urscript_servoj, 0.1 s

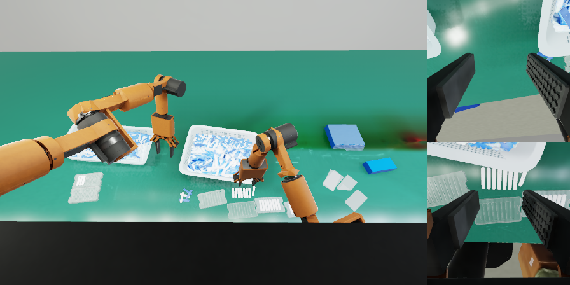R joints 120 -97 -111 -83 4 111 21, 359 -128 165, 4 0 -100, 3 -100 0, 46. L joints -143 -108 141 -10 -39 83 -11, 502 219 155, -33 10 -94, -28 -96 0, 54. Torso joints 65. Base. Camera 60 0 942, 53 0 -85, 0 -100 0
servoj([2.0983, -1.6934, -1.9359, -1.4454, 0.0686, 1.9412, 0.3693]) # right
rq_move(94) # right
servoj([-2.4983, -1.8812, 2.4663, -0.1813, -0.6814, 1.4542, -0.1987]) # left
rq_move(65) # left
set_torso([0.065])
set_base([0.000, 0.000, 0.0000])

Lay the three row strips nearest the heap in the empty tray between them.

servoj([2.0977, -1.6916, -1.9457, -1.4246, 0.0795, 1.9272, 0.3803]) # right
rq_move(97) # right
rq_move(66) # left
set_base([0.000, 0.000, 0.0004])
